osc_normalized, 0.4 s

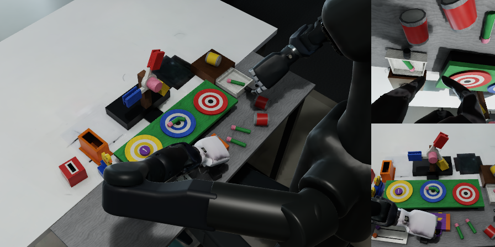R 392 -213 102, 56 11 -82, -20 98 -2, 23, tips 12 98 168, 13 141 185, -2 93 119, -22 96 123, -41 100 123. L 319 64 22, -4 1 -100, -28 -96 0, 27, tips 31 106 165, 32 156 173, 30 105 106, 50 108 102, 68 113 99. Camera -67 579 1036, 43 -45 -78, -72 -70 0

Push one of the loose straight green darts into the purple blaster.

[0.000, 0.000, 0.000, 0.000, 0.000, 0.000, 0.36, 0.000, 0.000, 0.000, 0.000, 0.000, 0.000, 0.000, 0.000, 0.000, 0.000, 0.000, 0.000, 0.000, 0.000, 0.000, -0.017, 0.007, 0.323, 0.010, -0.189, -0.001, 0.91, 0.000, 0.000, 0.000, 0.000, 0.000, 0.000, 0.000, 0.000, 0.000, 0.000, 0.000, 0.000, 0.000, 0.000, 0.000]
